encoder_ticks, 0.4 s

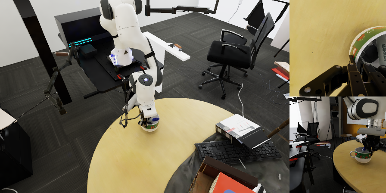R joints -23 44 4 -104 -8 148 -40, 603 -204 83, -1 -2 -100, -42 91 -1, 9. Camera 1113 -566 916, -59 42 -69, 58 82 0
1783,2550,2096,864,1955,3737,1594,9

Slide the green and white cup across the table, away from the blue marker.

1696,2527,2109,862,1972,3714,1497,0
